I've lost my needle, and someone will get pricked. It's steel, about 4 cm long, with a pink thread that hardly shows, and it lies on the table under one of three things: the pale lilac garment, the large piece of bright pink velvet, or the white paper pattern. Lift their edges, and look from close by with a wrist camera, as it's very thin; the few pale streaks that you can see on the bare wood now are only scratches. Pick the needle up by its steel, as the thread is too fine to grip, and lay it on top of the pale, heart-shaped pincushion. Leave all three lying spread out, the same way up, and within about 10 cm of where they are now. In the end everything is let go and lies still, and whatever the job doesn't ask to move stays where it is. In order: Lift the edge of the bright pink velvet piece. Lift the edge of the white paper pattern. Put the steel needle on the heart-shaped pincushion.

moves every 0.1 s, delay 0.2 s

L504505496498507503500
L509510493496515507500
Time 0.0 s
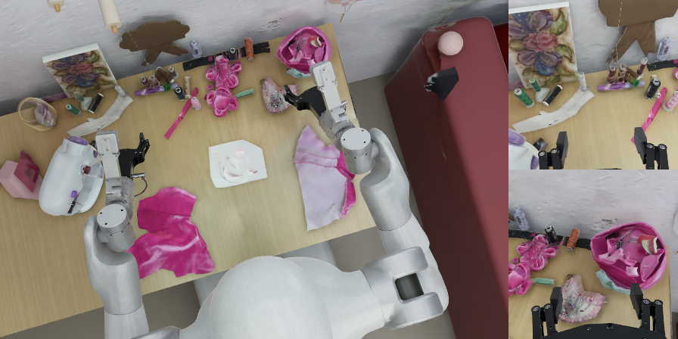C584 R525824339463559572589502545071e587815228 L422827307490561579599499513071e431814182

L508513490494518509494
L508513490494517509495
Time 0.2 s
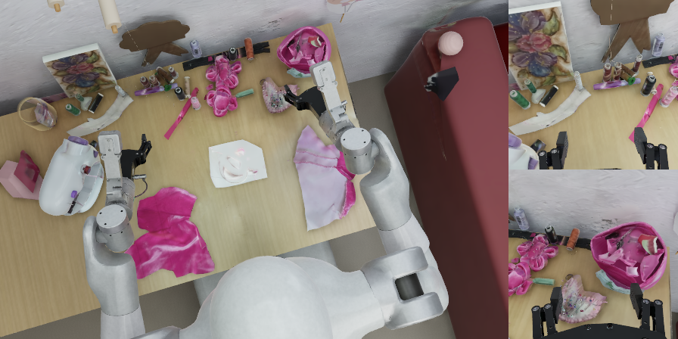C584 R525824339463559572589502545071e587815228 L425828306496562578600503502071e425812180

L507512491495517509493
L508513491495518509500e456465500
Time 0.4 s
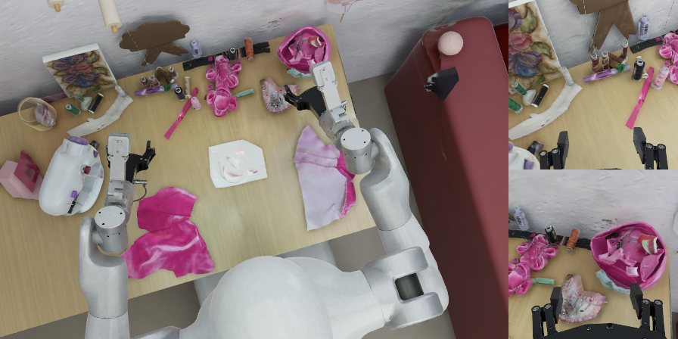C584 R525824339463559572589502545071e587815228 L428831304504566575598510486065e415805178

L507513491494517510495e459464504
L507513491494517510500
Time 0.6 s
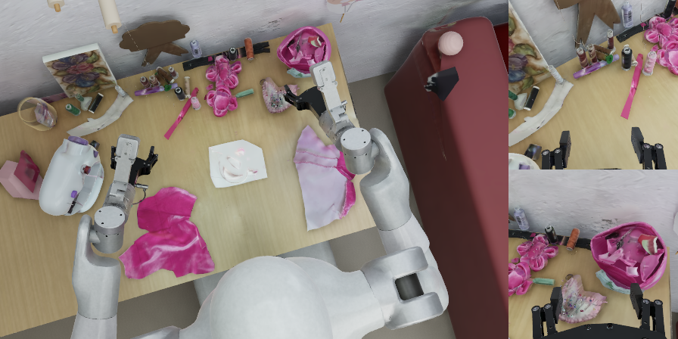C584 R525824339463559572589502545071e587815228 L429833302508568573596514476063e409800178

L508511492495518509495
L508512491495518509500
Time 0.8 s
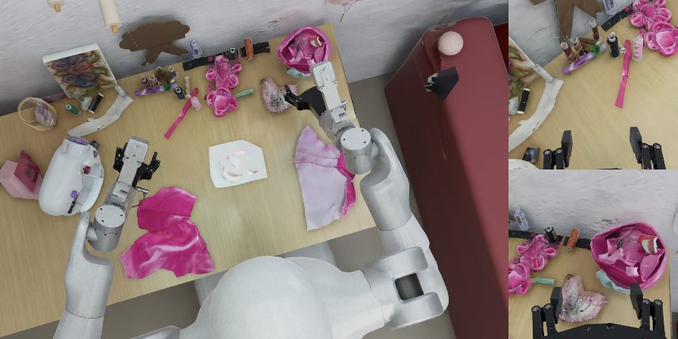C584 R525824339463559572589502545071e587815228 L431836300512572569591519464060e402794180

L507511491495517509494
L508511491495517509500
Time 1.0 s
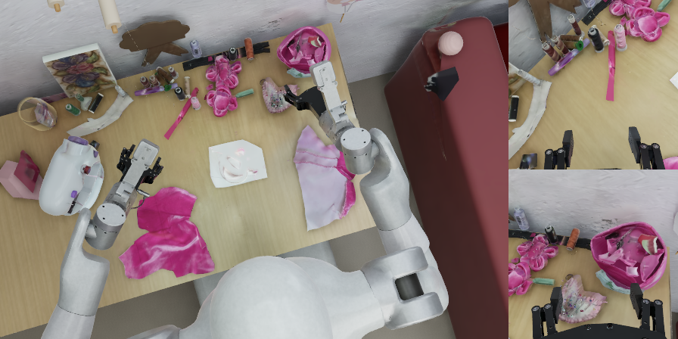C584 R525824339463559572589502545071e587815228 L434839298517576563582524449057e396788182

L508511492495518509495
L508511492495518508500
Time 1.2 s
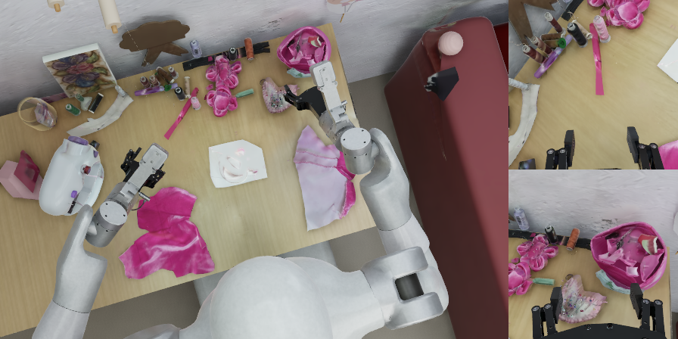C584 R525824339463559572589502545071e587815228 L435841296519578559576526440054e394785184

L507511493495517508495
L507511493495517509500
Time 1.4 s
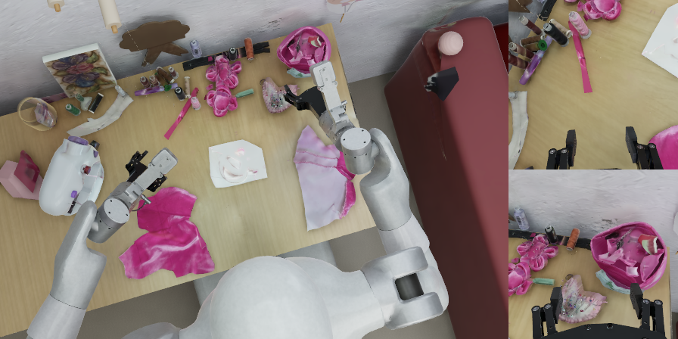C584 R525824339463559572589502545071e587815228 L437843294523582553565528430052e392783187

L508510493495517509494
L510510493495517508500
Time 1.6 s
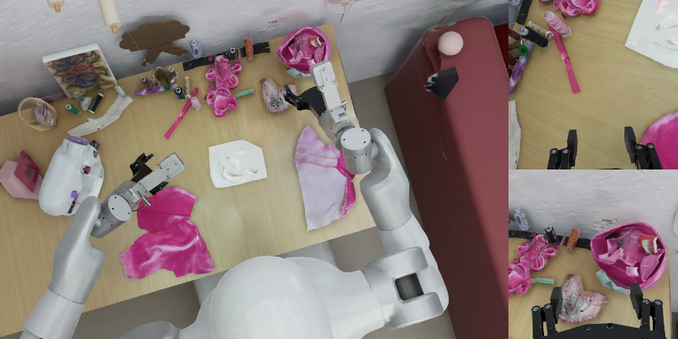C584 R525824339463559572589502545071e587815228 L439847292523586545551529419048e391781191

L511510493495517507495
L510510493495517507500
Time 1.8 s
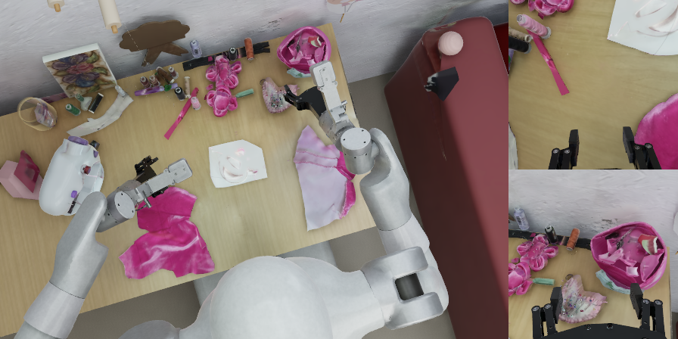C584 R525824339463559572589502545071e587815228 L441848290523589540542528414045e390780194

L510511493496518508495
L511511493496518508500
